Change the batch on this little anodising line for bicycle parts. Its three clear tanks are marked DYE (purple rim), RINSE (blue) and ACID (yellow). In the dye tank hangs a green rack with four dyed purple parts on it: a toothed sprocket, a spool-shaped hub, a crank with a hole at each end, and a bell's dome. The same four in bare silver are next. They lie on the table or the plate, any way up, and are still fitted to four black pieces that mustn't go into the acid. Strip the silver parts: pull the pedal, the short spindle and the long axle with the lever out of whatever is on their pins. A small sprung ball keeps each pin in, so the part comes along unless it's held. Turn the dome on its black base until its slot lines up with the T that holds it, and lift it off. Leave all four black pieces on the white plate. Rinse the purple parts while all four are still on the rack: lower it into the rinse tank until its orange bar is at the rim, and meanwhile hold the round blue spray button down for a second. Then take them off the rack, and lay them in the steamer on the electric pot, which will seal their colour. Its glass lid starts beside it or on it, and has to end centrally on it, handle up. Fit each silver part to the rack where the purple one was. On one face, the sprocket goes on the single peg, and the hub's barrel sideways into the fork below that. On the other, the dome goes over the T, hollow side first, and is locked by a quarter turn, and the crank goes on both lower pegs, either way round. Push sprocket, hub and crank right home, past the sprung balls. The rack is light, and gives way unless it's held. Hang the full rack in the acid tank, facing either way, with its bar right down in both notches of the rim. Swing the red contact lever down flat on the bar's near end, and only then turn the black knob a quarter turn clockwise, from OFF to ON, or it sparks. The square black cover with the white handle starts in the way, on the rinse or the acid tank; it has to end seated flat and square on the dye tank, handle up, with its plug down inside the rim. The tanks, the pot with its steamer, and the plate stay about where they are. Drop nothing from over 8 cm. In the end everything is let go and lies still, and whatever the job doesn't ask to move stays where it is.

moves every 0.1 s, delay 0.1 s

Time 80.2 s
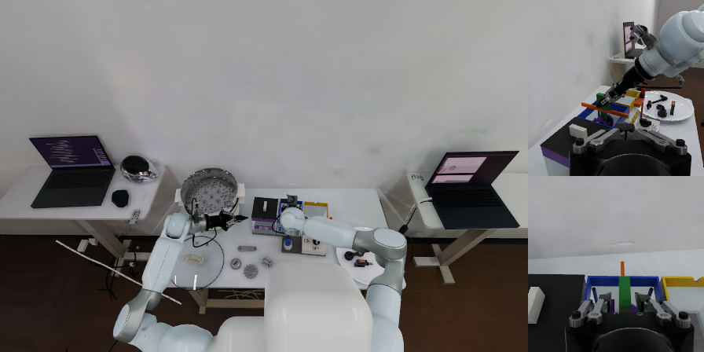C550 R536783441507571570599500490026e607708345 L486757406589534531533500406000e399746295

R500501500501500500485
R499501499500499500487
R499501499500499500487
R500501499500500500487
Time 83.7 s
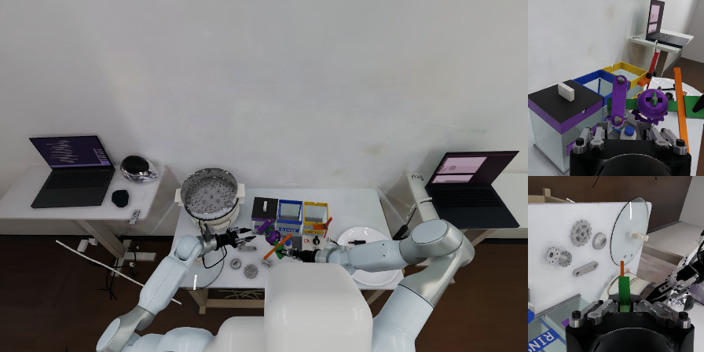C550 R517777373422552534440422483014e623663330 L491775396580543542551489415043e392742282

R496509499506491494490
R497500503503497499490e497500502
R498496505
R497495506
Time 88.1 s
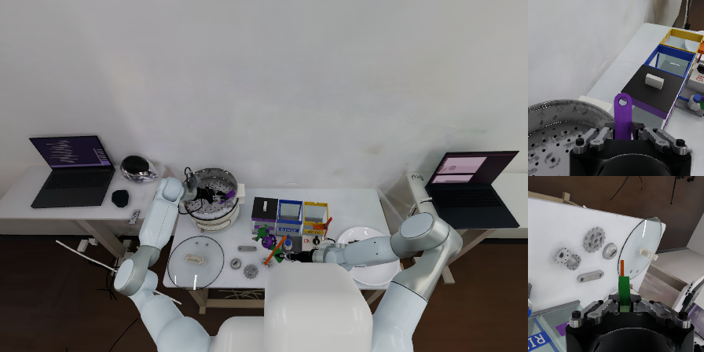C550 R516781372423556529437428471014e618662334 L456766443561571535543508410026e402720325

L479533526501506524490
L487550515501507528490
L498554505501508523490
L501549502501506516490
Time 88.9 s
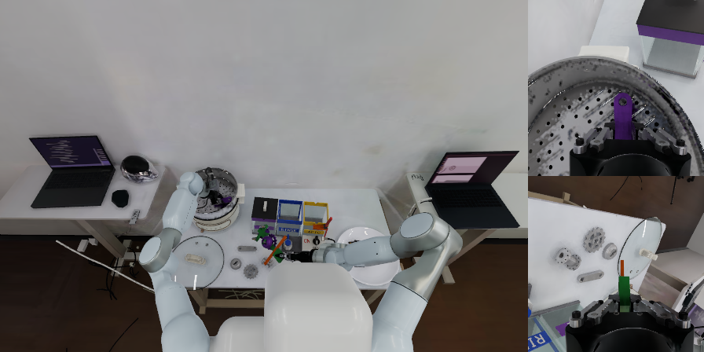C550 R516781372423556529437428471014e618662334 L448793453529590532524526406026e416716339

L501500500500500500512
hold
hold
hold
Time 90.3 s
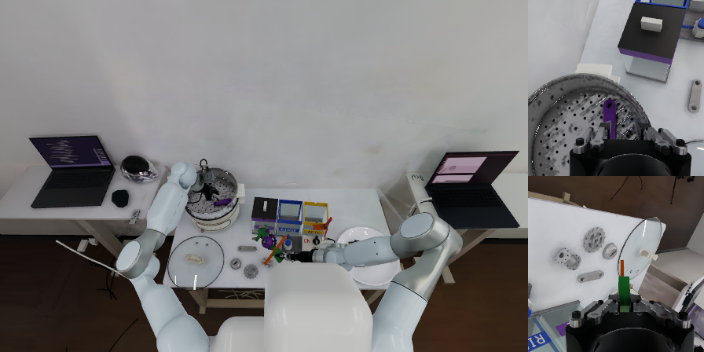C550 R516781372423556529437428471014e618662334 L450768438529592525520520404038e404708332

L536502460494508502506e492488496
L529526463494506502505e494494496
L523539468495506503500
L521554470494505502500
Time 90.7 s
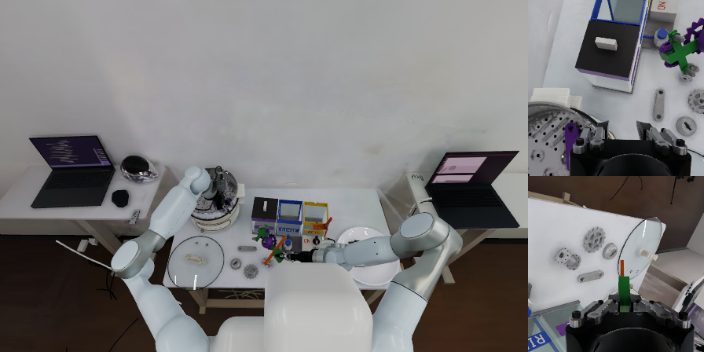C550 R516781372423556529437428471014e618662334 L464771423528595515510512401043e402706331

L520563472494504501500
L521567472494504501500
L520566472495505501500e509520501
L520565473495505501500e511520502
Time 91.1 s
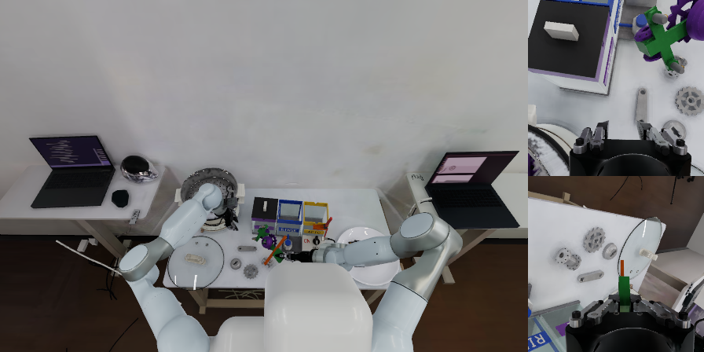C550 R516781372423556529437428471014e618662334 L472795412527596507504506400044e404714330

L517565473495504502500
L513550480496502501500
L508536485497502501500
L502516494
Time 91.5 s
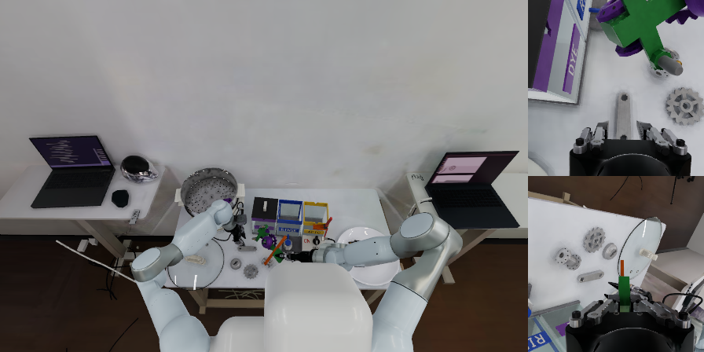C550 R516781372423556529437428471014e618662334 L478817404526597501499501400044e408722331

L500506497
hold
hold
L498507501
L498513501
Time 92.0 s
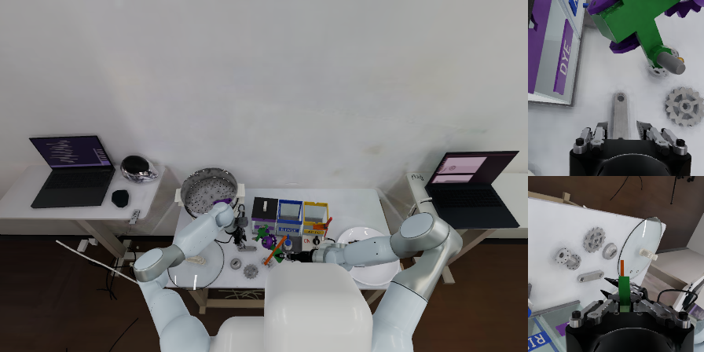C550 R516781372423556529437428471014e618662334 L479820403526597500498500400044e409723331

L501524500499499500500
L503531499
L503527498
L502519498
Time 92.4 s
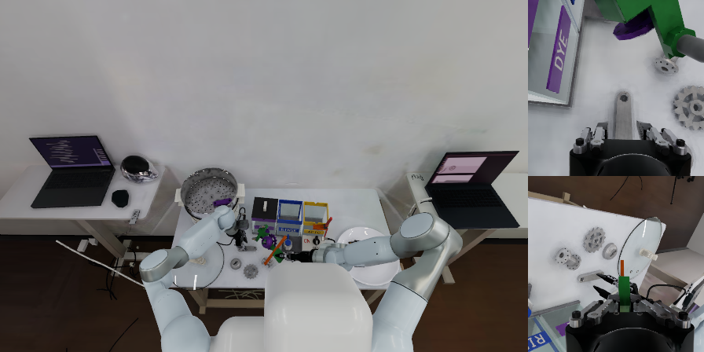C550 R516781372423556529437428471014e618662334 L480828403526597500499500400044e412726331

L501509500500500500460
L500504499500500500460
L499501499500500500468
L499501499500500500476
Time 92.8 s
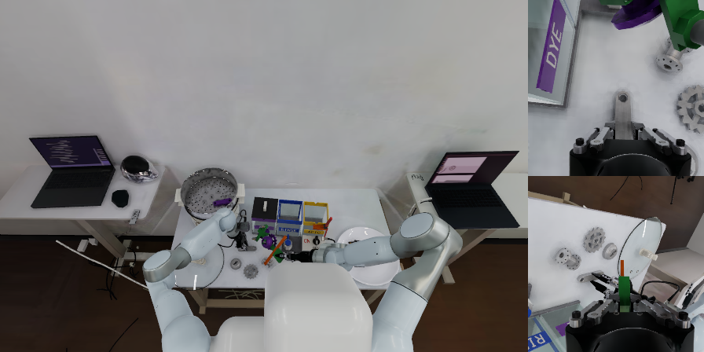C550 R516781372423556529437428471014e618662334 L480832403526597500499500400025e414728331

L499501500500500500476
L499501500500500500476
L499491499
L499481499
L493459499501495494490
L489442499502491487490
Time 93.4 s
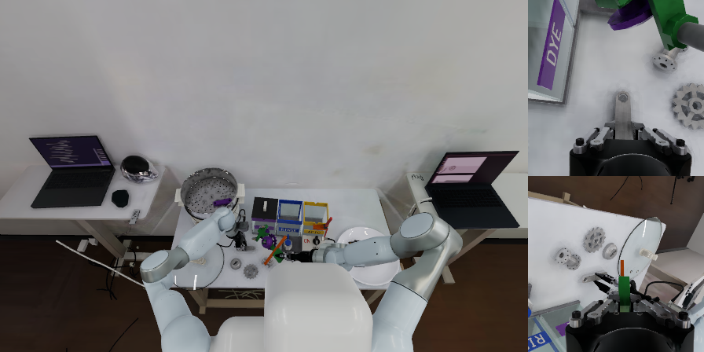C550 R516781372423556529437428471014e618662334 L479827402527596499500499400025e410726329

L477434498503485480490
L478433493504482475490
L487437491504480475490
L504438491504481475490
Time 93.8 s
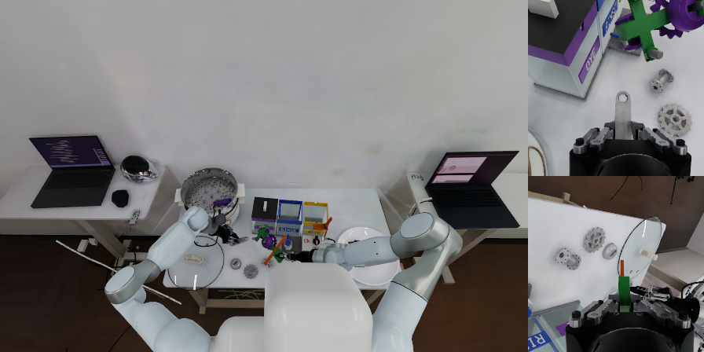C550 R516781372423556529437428471014e618662334 L471802401552584512524499403025e392721312

L526439489504483475490
L536441489504483476490
L545454490503486479490e494509470
L545467492502489483490e500514481
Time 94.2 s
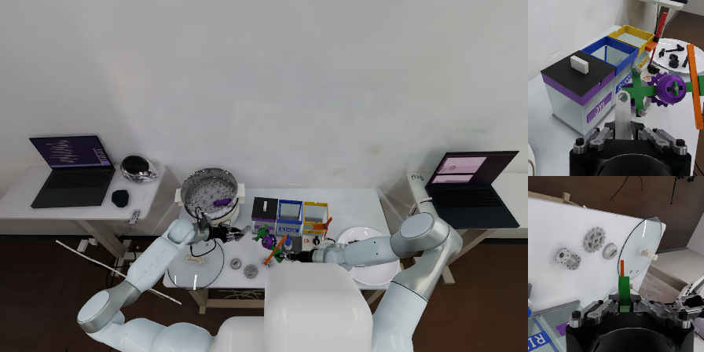C550 R516781372423556529437428471014e618662334 L479778399572561533548491413025e383720295

L535487496501494490490
L523501500501499496490
L511503502
L504501501
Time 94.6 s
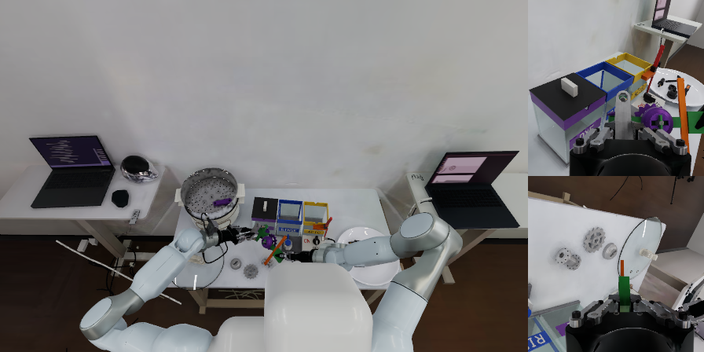C550 R516781372423556529437428471014e618662334 L491774398576552540553486416025e384725292

hold
hold
L502502501
L503504501500499499490
L506508502499499498490
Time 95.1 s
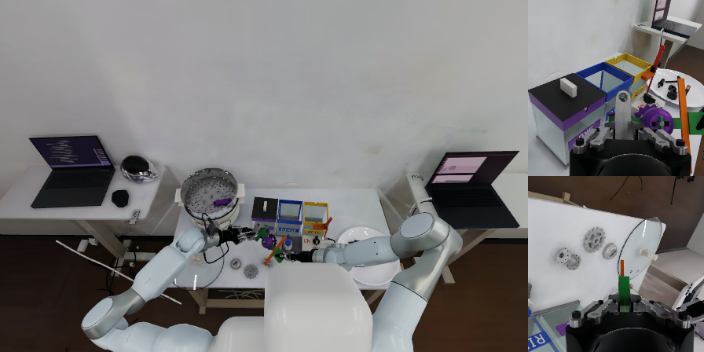C550 R516781372423556529437428471014e618662334 L492775398576551540553487416025e385726292

L508510502
L509510503
L509510503
L509509504
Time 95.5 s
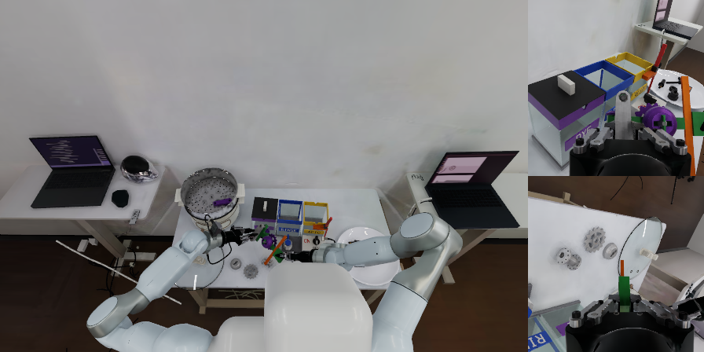C550 R516781372423557529437428471014e618662334 L495778399576551540553485417025e387728294

L509510504e504502508
L507507503e502499508
L504505502
R498499500 L502502501
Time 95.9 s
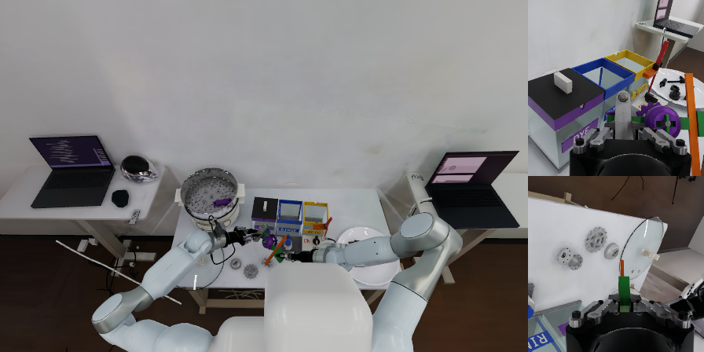C550 R516782372423557529436429471014e618662334 L497781400576551540553485417025e388730296

R498498499 L501502500
R498498499 L501501500
R498498499
R498498499
R498498499
R498498500
R498498500
R498499500 L501501500499500500517
L501501500499500500517
L501501500500500500515
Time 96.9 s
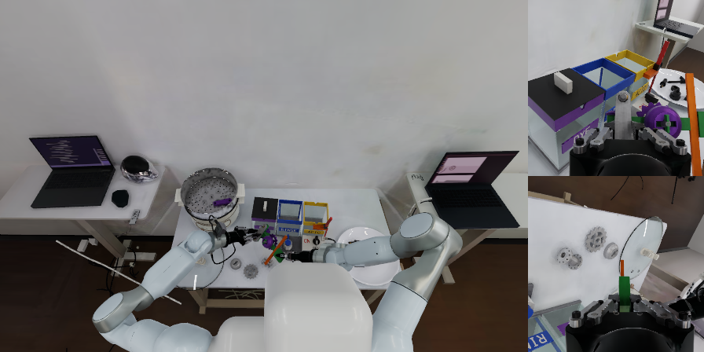C550 R515781372422556529437428471014e618662334 L498782401576551540553485417031e388730296

R505504501
R504504501
R504504501
R503503501
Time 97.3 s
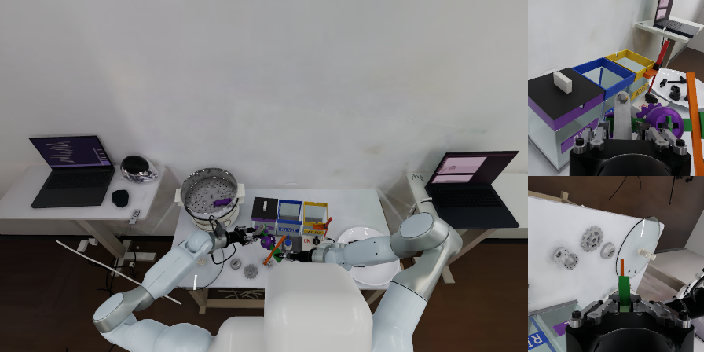C550 R515781372422556529437428470014e618662334 L498782401576551540554485417041e388730296

R502502500
R502501500
hold
hold
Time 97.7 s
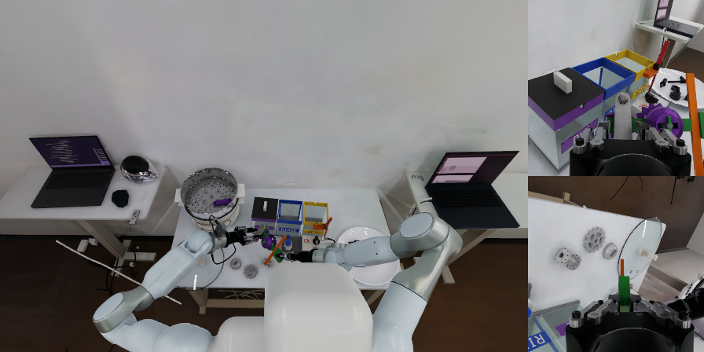C550 R516781372423556529437428471014e618662334 L498782401576551540554485417041e388730296

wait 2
L493495496
L485490491
L485483482503506507510
L491479475507511513510
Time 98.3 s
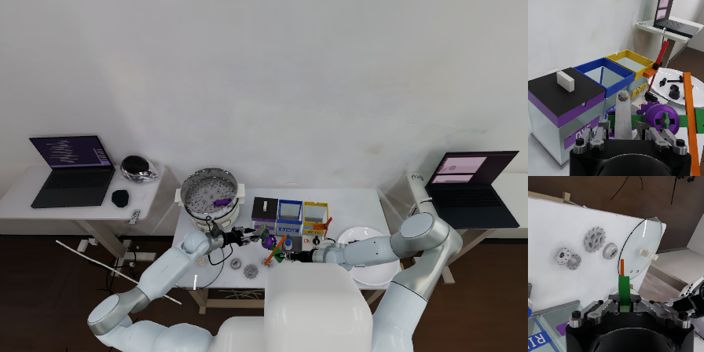C550 R516781372423557529437428471014e618662334 L494780398576552539553486416042e386727295

L507476473512518520525
L519482470514524525520
L523483477511520520521
L518486484508513513511
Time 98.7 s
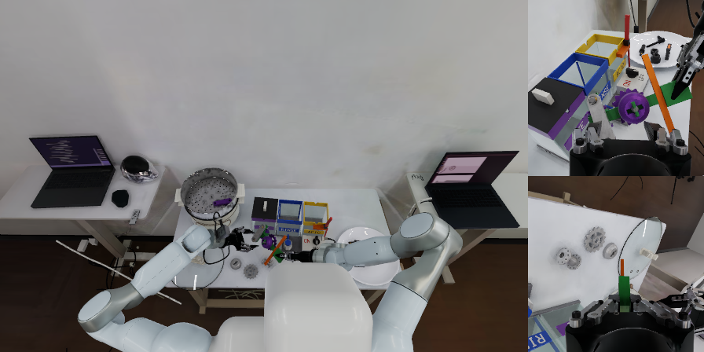C550 R516781372423556529437428471014e618662334 L494775389568566531533511406065e383720296

L509493492504507506506
L504497496501503501500
hold
hold
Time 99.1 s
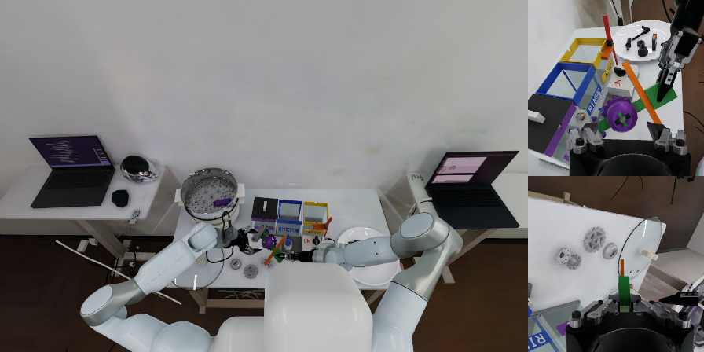C550 R516781372423556529437428471014e618662334 L499771384564571528520520404075e384718300

hold
L502504502504504503500
L505507503508508505500
L514514505510511505500
L519521507511512505500
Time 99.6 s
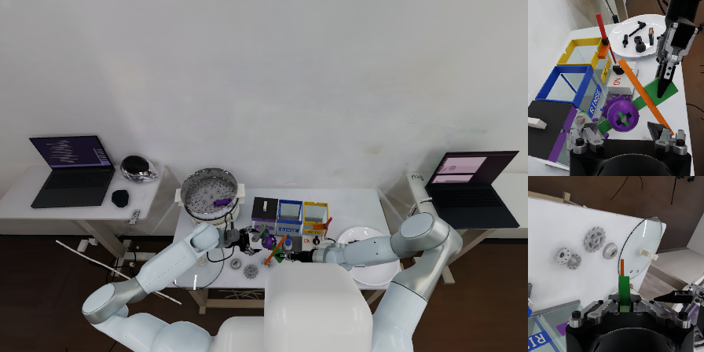C550 R516781372423556529437428471014e618662334 L500774386563572529511529405075e385719302

L517520506506507503500
L512514505
L505506504500499500460
L502503501500499500460
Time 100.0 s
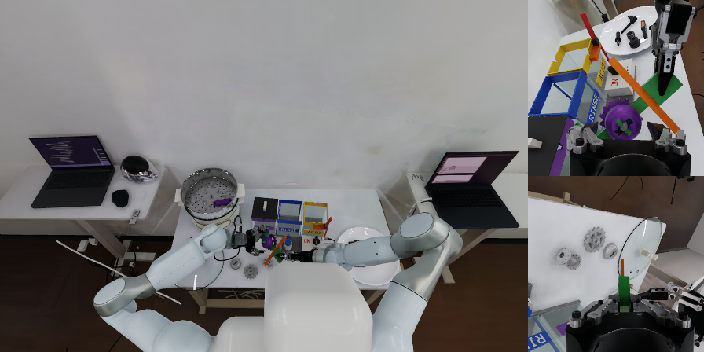C550 R516781372423556529437428471014e618662334 L506780387563572530502536407071e389722306

L500501500500500500460
L500500500500500500460
L500500500500500500460
L500500500500500500460
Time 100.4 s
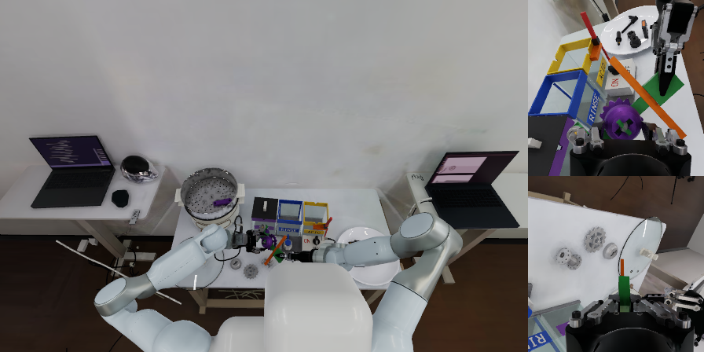C550 R516781372423557529437428471014e618662334 L506780388563572530503536407056e389722306

L500500500495495498490
L500500500491489495490
L500500501482479491490
L500500501475472488490
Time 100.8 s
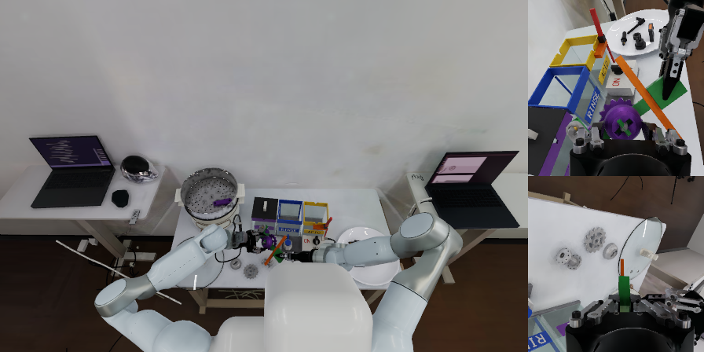C550 R516781372423557529437428471014e618662334 L506780388563572529516525405056e389723306

L500500501473469486490
L500500501473468486490
L498500500471467487490e491464512
L498500500469465486490e496482506
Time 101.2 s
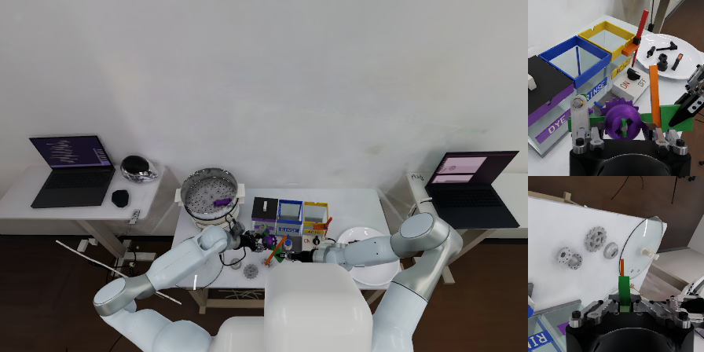C550 R516781372423557529436428471014e618662334 L506780388564571530554486417056e388721306

L498500499467463485490e499495501
L499500499467463485490
L499500500475472488490
L500500500483481492490
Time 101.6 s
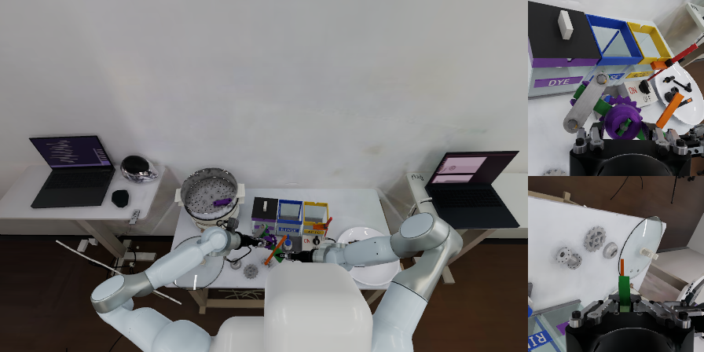C550 R516781372423556529437428471014e618662334 L506781388564571529576448462056e388718307

L500500501493491497490e499494503
L501499501e499492503
hold
hold
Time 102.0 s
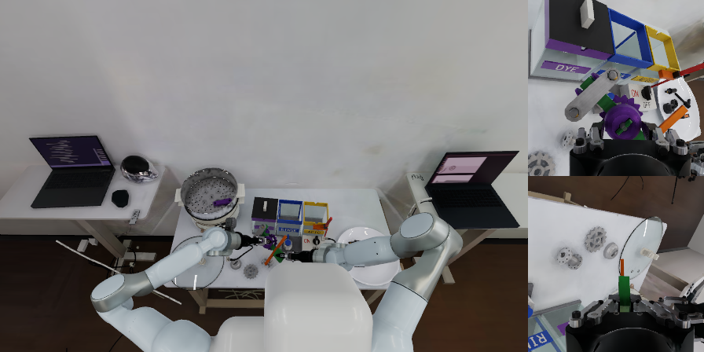C550 R516781372423557529436429471014e618662334 L506781388563572530578441477056e388717308

hold
hold
L498497500
L496495498
L491490496
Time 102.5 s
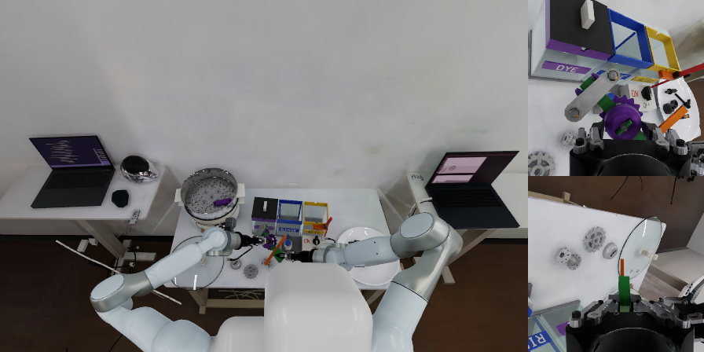C550 R516781372423556529437428471014e618662334 L505780388563572530578441478056e387716307

R501502501 L488485495
R502502502 L482478494e487477487
R502502502 L478474492e486474483
R502501502 L468478509500496502490
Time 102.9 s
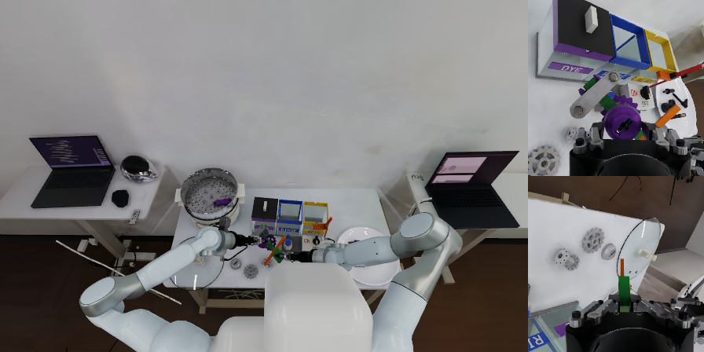C550 R515781371422556529437428471014e618662334 L499774386563572530578441478056e384711303

R502501502 L461483526499492503490
R501501501 L453486543499489504490
L450487548498487505490
L450488550498487505490
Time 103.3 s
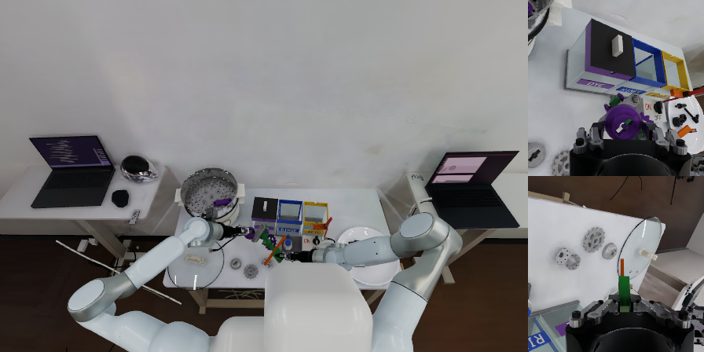C550 R515781372423556529437428471014e618662334 L484769396556575535582444489056e381706301

L453487549499487504490
L451488549499487505490
L452488549499487505490
L453491549498487504490e508491520
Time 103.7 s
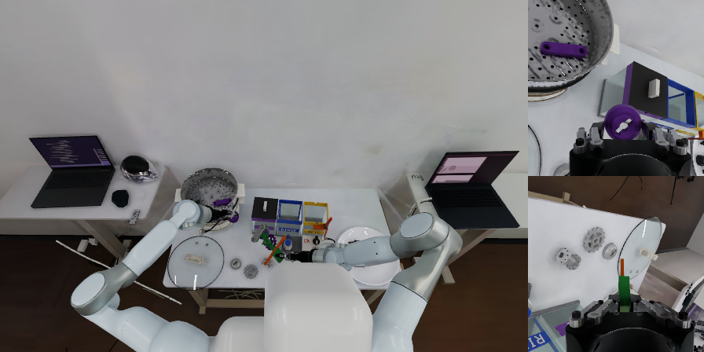C550 R515781372423556529437428471014e618662334 L465765415543580542587451506056e383704306

L453495547498486505490e510492522
L452506544497484507490
L456513542497482506490
L458524539497480507490
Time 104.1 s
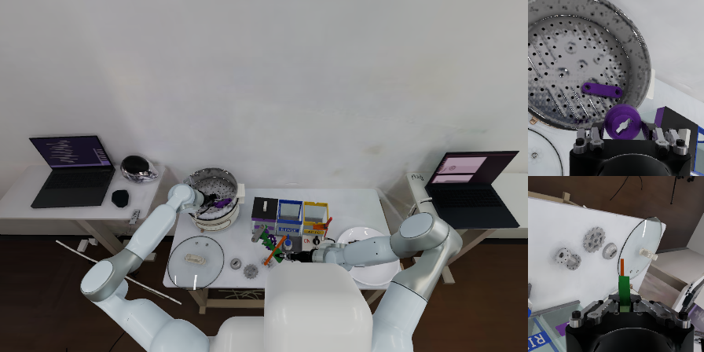C550 R515781372423556529437428471014e618662334 L448765431529584546588457523056e387702314

L459531538496479508490
L461539536496479508490
L461543535496478508490
L469545524496483506490
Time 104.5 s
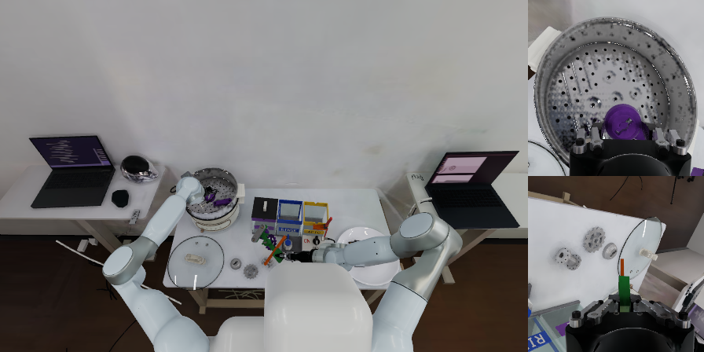C550 R515781372423556529437428471014e618662334 L431777449503588547580469552056e397706327

L479542516497488504490
L486531506498494502490
L494522501
L497510499500500501514
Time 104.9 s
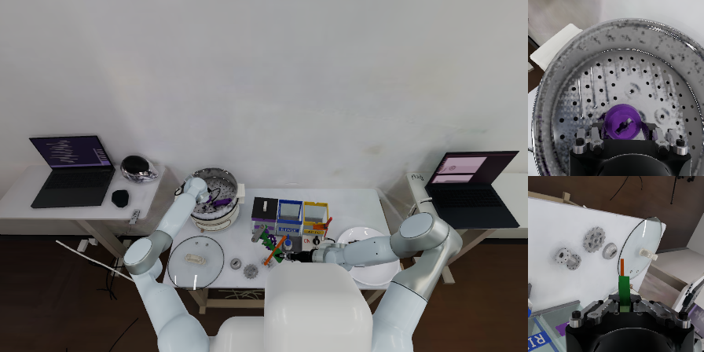C550 R515781372423556529437428471014e618662334 L424790455492589544573475564056e406710334

L500505499500500501514
L501502500500500500512
hold
L501502499
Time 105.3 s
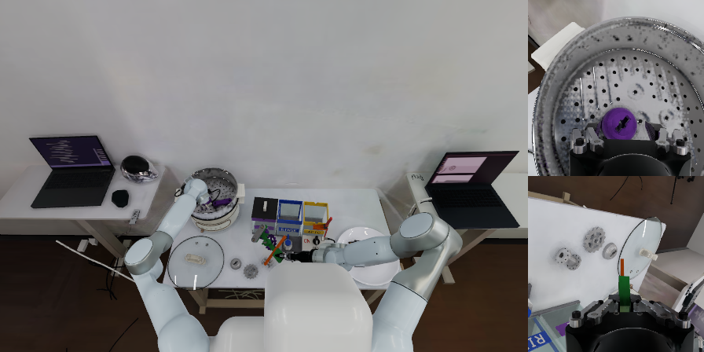C550 R515781372423556529437428471014e618662334 L423793455492589545573475564068e407711334

L501502499
hold
hold
hold
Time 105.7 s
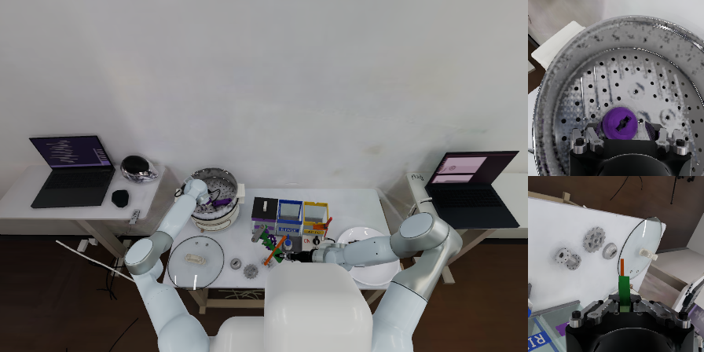C550 R515781372423556529437428471014e618662334 L423793455492589544573475564068e406710334

hold
L501491497
L502483495
L502465490
L504452487
L510450483500502500500
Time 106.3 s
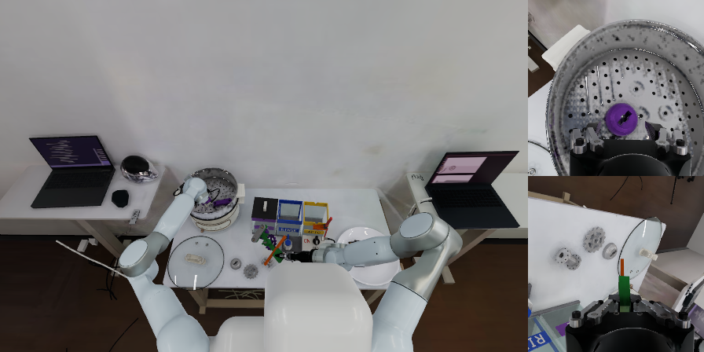C550 R515781372423556529437428471014e618662334 L424785451491590543573476565068e403708332

L517455480499503500500
L531473470495507500500e493498493
L542486462492511500500e497503496
L550500457490513499506
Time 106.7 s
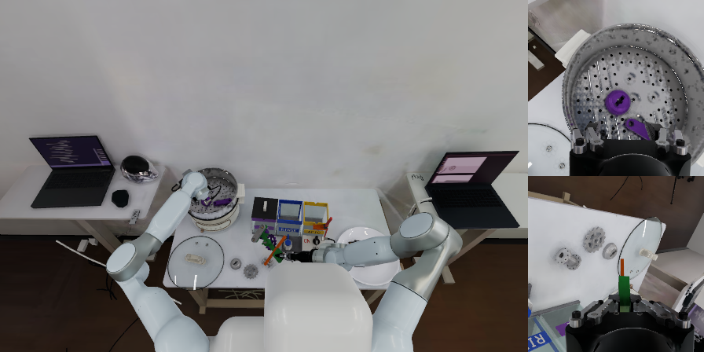C550 R515781372423556529437428471014e618662334 L431772440493592539577480561068e399704328

L547503457489513500506
L540511457490512501506
L537518458491511501500
L529531457491510501500
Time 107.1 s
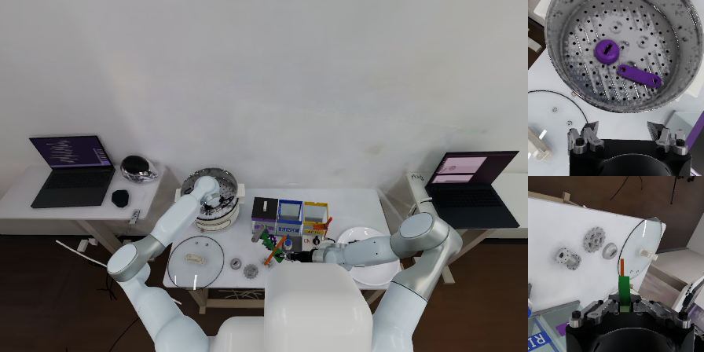C550 R515781372423556529437428471014e618662334 L449774423499597526586488550074e399706328

L524538457491510501500
L518546457491509501500
L514550458492508500500
L512554458492508501500
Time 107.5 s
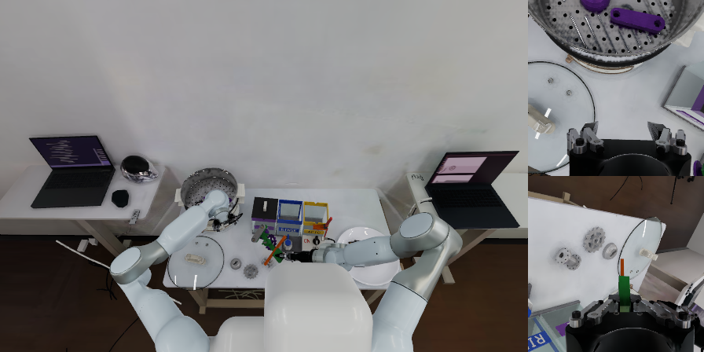C550 R515781372423556529437428471014e618662334 L458789407500599515592494539075e399710327

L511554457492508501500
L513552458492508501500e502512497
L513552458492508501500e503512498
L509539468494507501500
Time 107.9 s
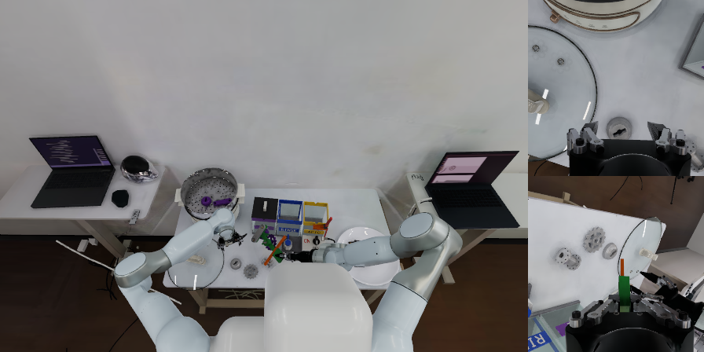C550 R515781372423556529437428471014e618662334 L463810391500600504596498529075e399716324

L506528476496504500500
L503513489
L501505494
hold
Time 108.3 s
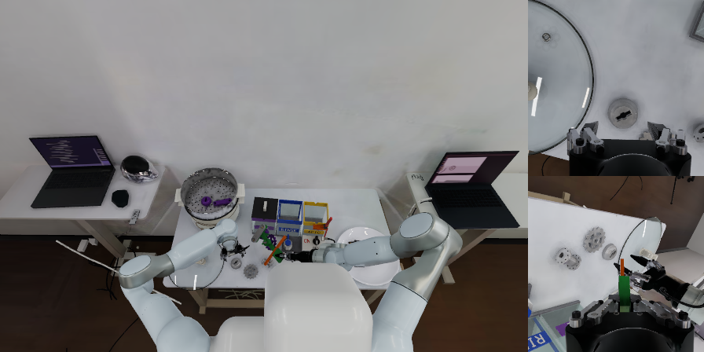C550 R515781372423556529437428471014e618662334 L465820383500600500597500525075e400719324

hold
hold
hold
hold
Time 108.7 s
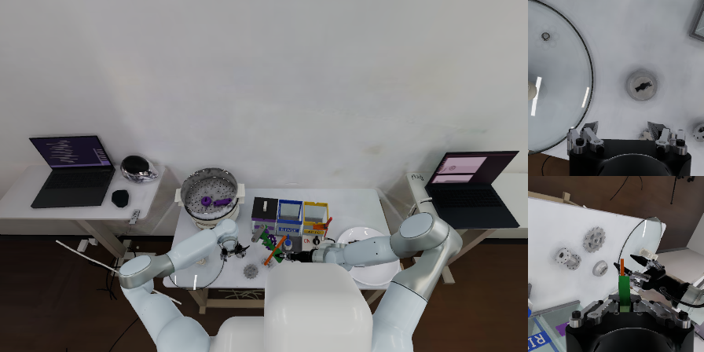C550 R515781372423556529437428471014e618662334 L465820383501600500597500524075e400719324

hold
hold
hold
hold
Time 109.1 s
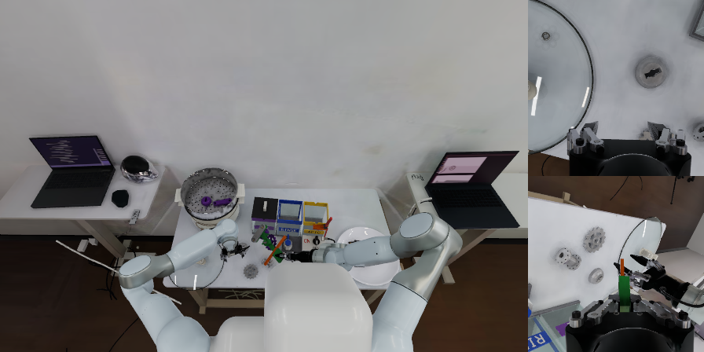C550 R515781372423556529437428471014e618662334 L465820383500600500597500525075e400719324

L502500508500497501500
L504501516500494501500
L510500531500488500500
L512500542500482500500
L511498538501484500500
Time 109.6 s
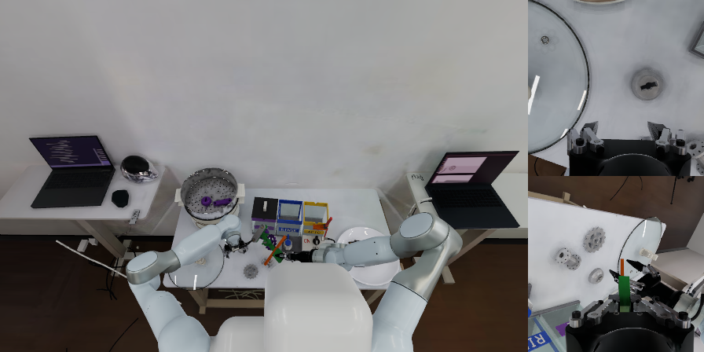C550 R515781372423556529437428471014e618662334 L468820390499600499593501536075e405720328

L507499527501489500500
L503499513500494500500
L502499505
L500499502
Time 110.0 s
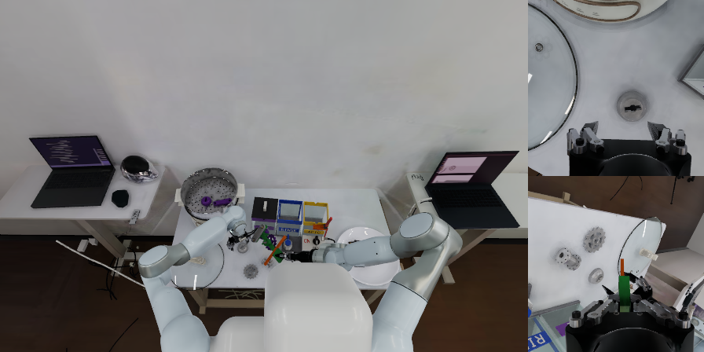C550 R515781372423556529437428471014e618662334 L470820399499600500588501548075e412722334

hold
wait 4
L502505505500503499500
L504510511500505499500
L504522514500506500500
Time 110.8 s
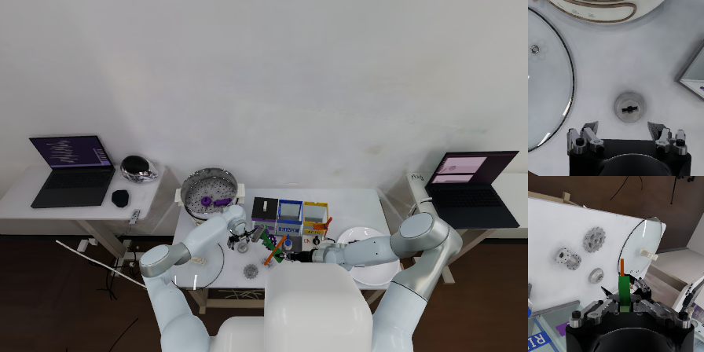C550 R515781372423556529437428471014e618662334 L471820401501600500589500546075e413722334

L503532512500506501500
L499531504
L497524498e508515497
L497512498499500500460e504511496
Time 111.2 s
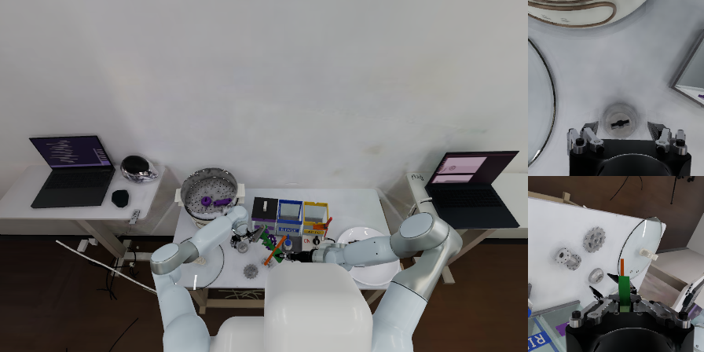C550 R515781372423556529437428471014e618662334 L473830405500600501592500540075e419725337

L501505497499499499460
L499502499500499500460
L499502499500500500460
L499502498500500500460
